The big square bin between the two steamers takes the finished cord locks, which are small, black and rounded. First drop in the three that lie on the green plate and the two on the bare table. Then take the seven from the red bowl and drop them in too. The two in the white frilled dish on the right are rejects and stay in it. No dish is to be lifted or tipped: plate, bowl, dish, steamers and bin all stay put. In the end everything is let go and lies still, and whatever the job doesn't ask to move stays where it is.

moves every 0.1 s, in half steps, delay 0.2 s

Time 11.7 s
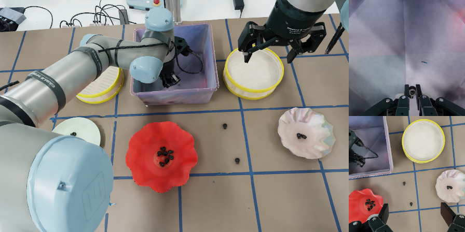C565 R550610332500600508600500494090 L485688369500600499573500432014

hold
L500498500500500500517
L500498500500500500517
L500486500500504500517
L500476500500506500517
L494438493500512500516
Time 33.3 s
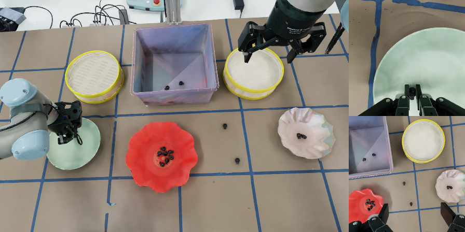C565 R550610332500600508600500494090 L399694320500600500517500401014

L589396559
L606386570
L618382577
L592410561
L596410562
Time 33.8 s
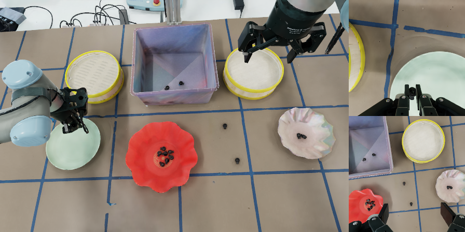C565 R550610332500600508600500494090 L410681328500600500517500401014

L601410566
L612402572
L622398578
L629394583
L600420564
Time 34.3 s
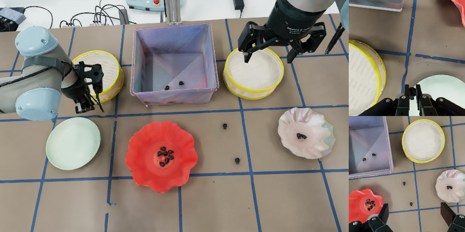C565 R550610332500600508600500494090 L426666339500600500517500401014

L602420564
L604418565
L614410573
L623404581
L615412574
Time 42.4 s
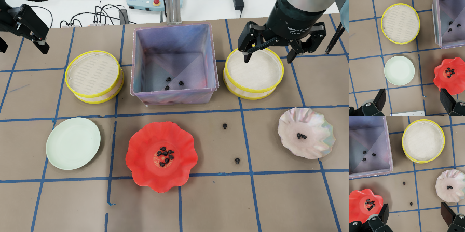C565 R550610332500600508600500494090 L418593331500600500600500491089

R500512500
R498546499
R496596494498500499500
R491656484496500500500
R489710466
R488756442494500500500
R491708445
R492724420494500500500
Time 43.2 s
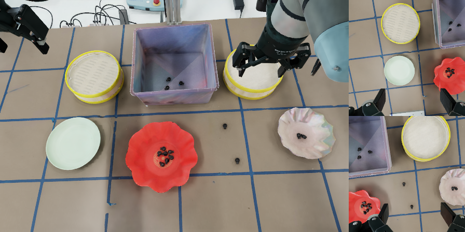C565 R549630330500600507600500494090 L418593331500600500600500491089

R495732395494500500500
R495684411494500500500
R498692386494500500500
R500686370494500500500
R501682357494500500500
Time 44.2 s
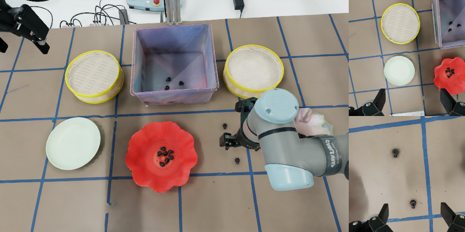C565 R548687297500600501600500494090 L419593331500600500600500491089

R499512487
R498506493
R499502497
hold
hold
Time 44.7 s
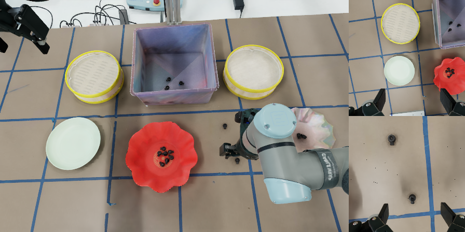C565 R548689295500600501600500494090 L419593331500600500600500491089

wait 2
R500502500498500499460
R500504500498500499460
R500508500500500500460
R499508502
R499510502500500500460
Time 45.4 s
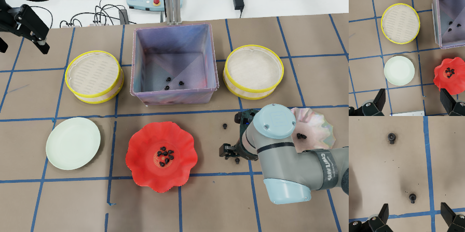C565 R548689295500600500600500494075 L419593331500600500600500491089

R499510502500500500464
R500514500500500500478
R500516500500500500482
R500518500500500500485
R500518500500500500494
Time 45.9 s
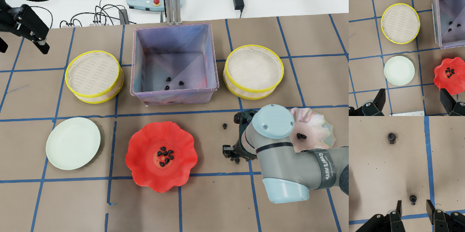C565 R548691295500600500600500494037 L419593331500600500600500491089

R500516500
R500514500
R500512500
R500512500
R500510500
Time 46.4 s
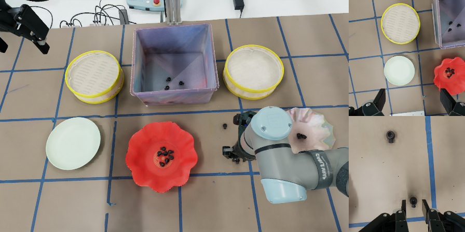C565 R548693295500600500600500494031 L419593331500600500600500491089

R500510500
R500510500
R500510500
R500510500
R500508500
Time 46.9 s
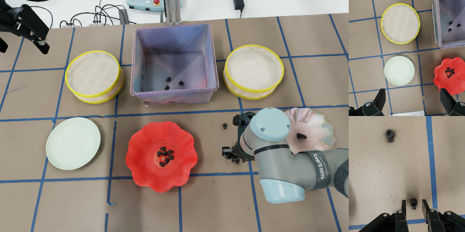C565 R548695295500600500600500494031 L419593331500600500600500491089

R500508500
R500508500
R501508498
R501508498
R501508498
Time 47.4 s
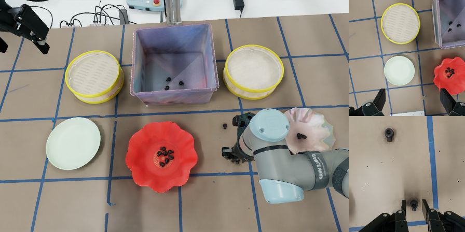C565 R548696295500600500600500494031 L419593331500600500600500491089

R500508500
R500506500
hold
hold
hold
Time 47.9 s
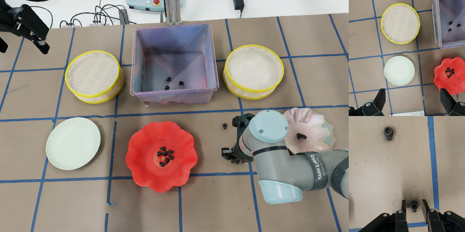C565 R548697295500600500600500494031 L419593331500600500600500491089

hold
hold
R502500501500500500469
R502498501500500500469
R502498501500500500469
hold
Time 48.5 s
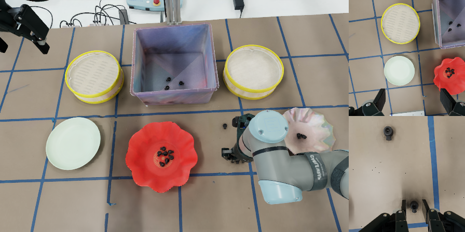C565 R548697295500600500600500494031 L419593331500600500600500491089

R499484504500500500477
R495470507500500500486
R482436530500500500486
R469404553500500500486
R456384577
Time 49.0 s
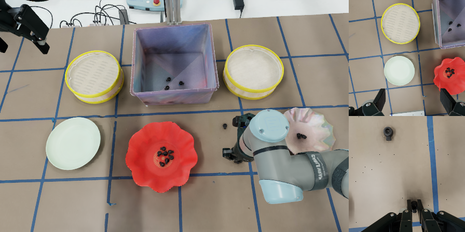C565 R548694296500600500600500494014 L419593331500600500600500491089

R445372595
R438370607
R448400585
R447404589
R442406596
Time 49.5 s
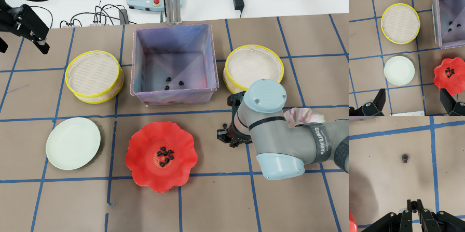C565 R541678308500600500600500494014 L419593331500600500600500491089

R437400609
R431394619
R427392626
R423392629
R442418598
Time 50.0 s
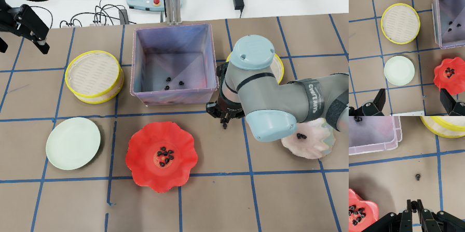C565 R532663324500600500600500494014 L419593331500600500600500491089

R441418600
R447430589
R448434585
R459448568
R468460552
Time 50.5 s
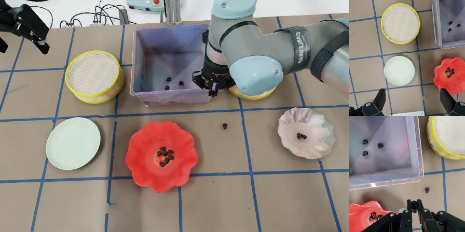C565 R523651339500600500600500494014 L419593331500600500600500491089

R479474533
R488484521
R493492512
R495496507
R497500503
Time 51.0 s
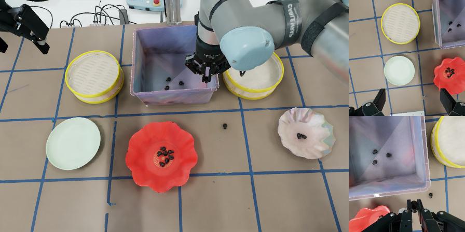C565 R519646345500600500600500494014 L419593331500600500600500491089

hold
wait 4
R494516515
R476558553
R449618600
R426684639
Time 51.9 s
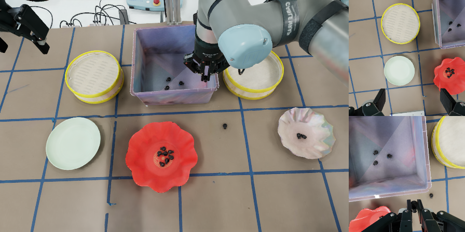C565 R518647347500600500600499494014 L419593331500600500600500491089

R436664619
R429698625
R431704613
R441684593
R456638565
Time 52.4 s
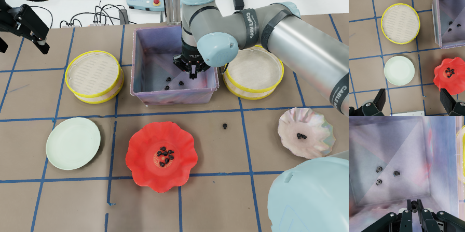C565 R509672365500600500600500494014 L419593331500600500600500491089

R472588539
R486548520
R494524511
R498510506
R499504502
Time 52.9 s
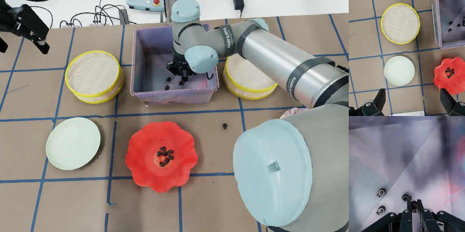C565 R503688373500600500600500494014 L419593331500600500600500491089

hold
hold
hold
hold
R501498498500500500518
R501496498500500500518
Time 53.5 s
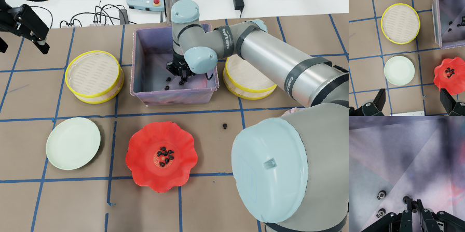C565 R503689373500600500600500494014 L419593331500600500600500491089

R501482496500502500518
R503468497500502500518
R517426479500506500516
R531390463500508500500
R551366440500510500500
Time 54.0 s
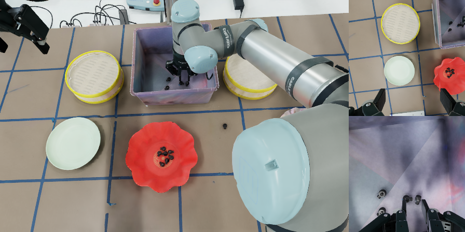C565 R503687373500600500600500494032 L419593331500600500600500491089

R564354422500510500500
R555386435500508500500
R561388425500508500500
R568390417500508500500
R579384404500510500500
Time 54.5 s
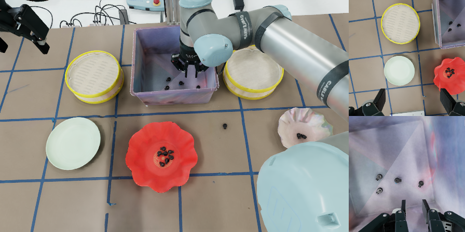C565 R512666363501600500599499489032 L419593331500600500600500491089

R588378392500510500500
R569406413500508500500
R573408408500508500500
R577406403500508500500
R587400394500510500500
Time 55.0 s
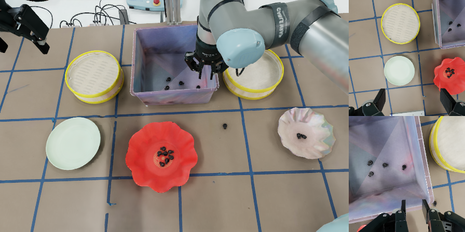C565 R523650349501600500599499484032 L419593331500600500600500491089

R595392384500510500500
R573416408500508500500
R565428418500508500500
R557440428499508502500
R545452442499506502500
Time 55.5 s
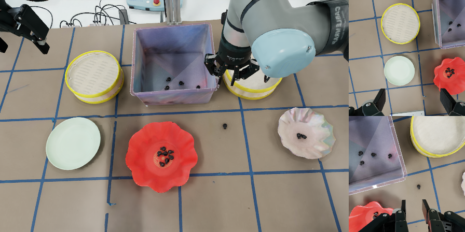C565 R534637335501600500598499480032 L419593331500600500600500491089

R537462454
R524474471
R515486482
R508492490
R504496495
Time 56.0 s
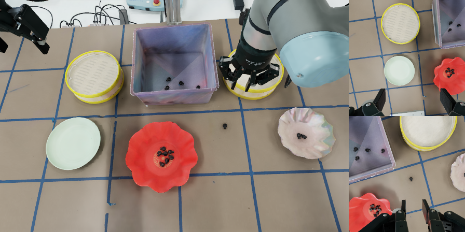C565 R540631328500600500597500478032 L419593331500600500600500491089

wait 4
R499516504500502500500
R499554515500506500500
R496612526501514498500
R495674535501522498500
R495728530501528498500
